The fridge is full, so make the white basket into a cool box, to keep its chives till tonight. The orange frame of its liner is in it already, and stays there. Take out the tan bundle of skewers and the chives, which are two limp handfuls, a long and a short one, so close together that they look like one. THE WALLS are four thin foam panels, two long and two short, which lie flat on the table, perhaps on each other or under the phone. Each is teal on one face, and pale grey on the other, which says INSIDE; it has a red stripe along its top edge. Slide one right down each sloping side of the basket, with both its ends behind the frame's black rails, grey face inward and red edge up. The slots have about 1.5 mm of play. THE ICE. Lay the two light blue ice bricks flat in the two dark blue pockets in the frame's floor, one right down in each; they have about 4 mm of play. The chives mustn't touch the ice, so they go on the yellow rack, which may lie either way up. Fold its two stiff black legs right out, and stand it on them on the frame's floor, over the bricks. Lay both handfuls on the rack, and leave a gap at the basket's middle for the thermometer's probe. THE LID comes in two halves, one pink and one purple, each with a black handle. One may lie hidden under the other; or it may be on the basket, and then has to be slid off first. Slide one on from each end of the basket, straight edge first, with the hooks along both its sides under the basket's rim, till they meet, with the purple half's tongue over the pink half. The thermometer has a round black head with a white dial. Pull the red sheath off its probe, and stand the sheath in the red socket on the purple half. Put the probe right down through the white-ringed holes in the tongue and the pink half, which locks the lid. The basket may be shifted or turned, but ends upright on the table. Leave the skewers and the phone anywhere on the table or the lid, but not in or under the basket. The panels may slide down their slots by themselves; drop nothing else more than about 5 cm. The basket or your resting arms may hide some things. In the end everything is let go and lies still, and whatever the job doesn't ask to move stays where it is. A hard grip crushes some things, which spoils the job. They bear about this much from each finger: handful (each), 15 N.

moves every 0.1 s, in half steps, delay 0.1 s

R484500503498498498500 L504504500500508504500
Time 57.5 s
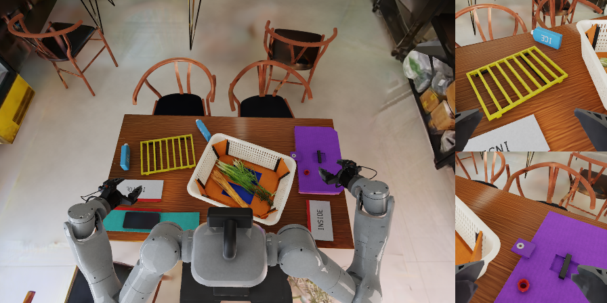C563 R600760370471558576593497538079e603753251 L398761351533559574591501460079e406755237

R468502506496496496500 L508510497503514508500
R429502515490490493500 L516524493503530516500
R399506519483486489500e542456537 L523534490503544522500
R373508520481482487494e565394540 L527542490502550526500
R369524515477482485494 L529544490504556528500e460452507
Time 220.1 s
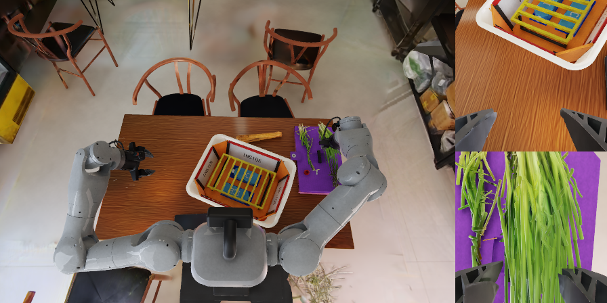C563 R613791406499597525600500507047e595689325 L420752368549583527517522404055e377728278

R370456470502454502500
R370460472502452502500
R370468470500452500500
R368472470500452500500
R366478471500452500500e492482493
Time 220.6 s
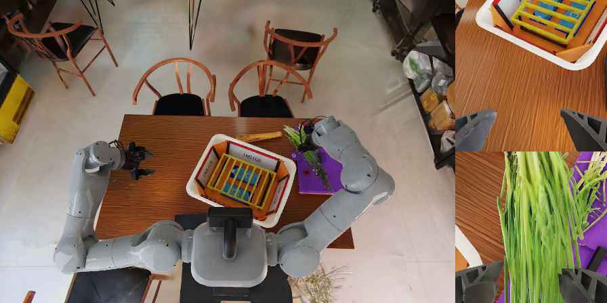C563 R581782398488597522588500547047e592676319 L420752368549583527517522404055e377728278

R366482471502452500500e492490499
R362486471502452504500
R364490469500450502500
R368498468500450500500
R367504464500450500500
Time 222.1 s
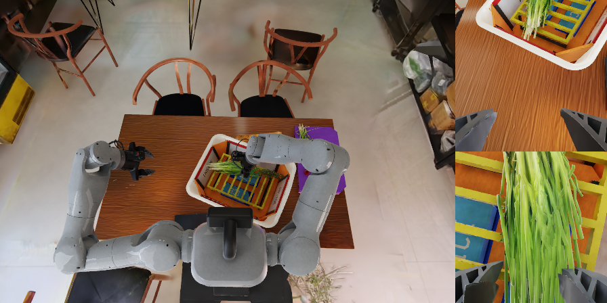C563 R512802381474597505519500598051e570684339 L420752368549583527517522404055e377728278

R496500502500500502510
hold
hold
hold
hold
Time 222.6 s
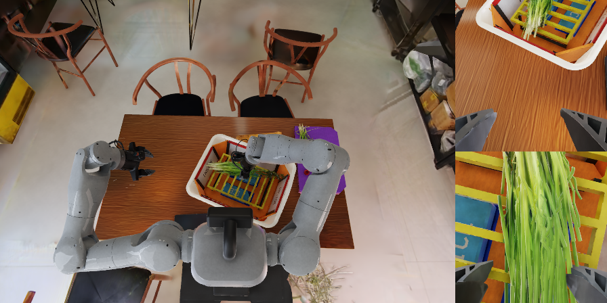C563 R512802381474597505519500598064e571685339 L420752368549583527517522404055e377728278

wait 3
R504486498
R508472497
R527446510500508500500
R545426521500518500500
R573432543502534500500
R590448558502546500500
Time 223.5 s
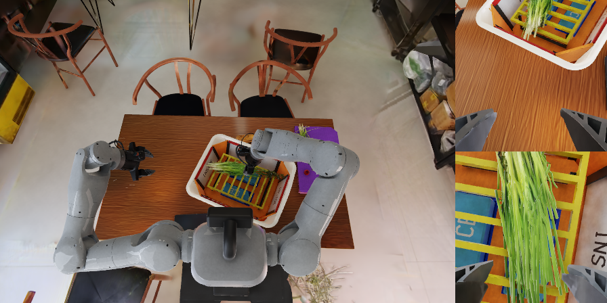C563 R519791383475597506528501596064e576680334 L420752368549583527517522404055e377728278

R602464564502552500500
R604472565502554500500e549512477
R608482561500554498500e543518481
R606486557500554500500
R608494555502552500500
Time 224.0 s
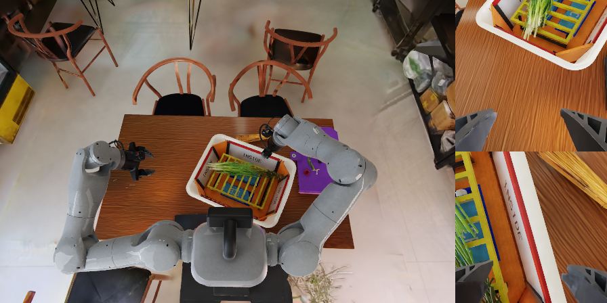C563 R545783399481597517569501573064e586681328 L420752368549583527517522404055e377728278

R614500553502552500500
R613506549500552500500
R615510547500552500500
R615518545500552500496e493520518
R615522543498552498500e488524525
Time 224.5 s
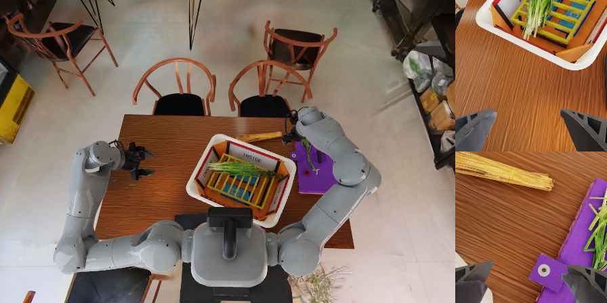C563 R573784412490596525595501532063e591686328 L420752368549583527517522404055e377728278

R609530539498546496500
R597536536500542498500
R569532520500528498500
R543522511500516498500
R516510507500508500500
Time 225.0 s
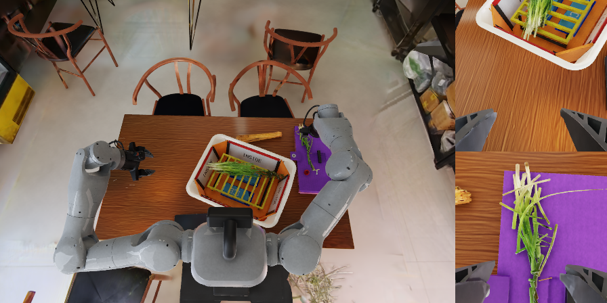C563 R596790420500597526600500498061e589694333 L420752368549583527517522404055e377728278

R504506502e488498507
Re488494505
hold
R498496502
R498496502
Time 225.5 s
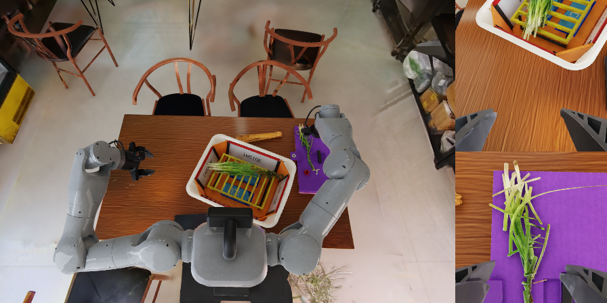C563 R598791421501597526600500495061e588695335 L420752368549583527517522404055e377728278

hold
hold
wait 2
R500514500
R500528502500502500500
R500564500498504500500
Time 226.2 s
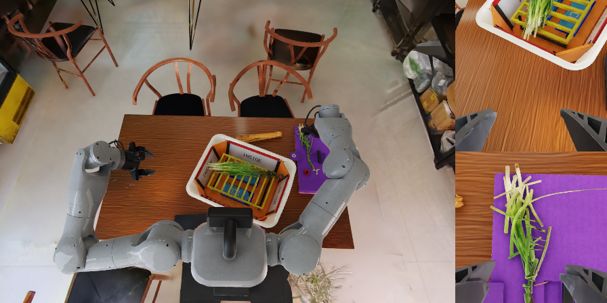C563 R598792421501596526600500495061e587696335 L420752368549583527517522404055e377728278

R500588502500506500500
R500588502
R502572504
R501550508e475540522
R500540506e475532520
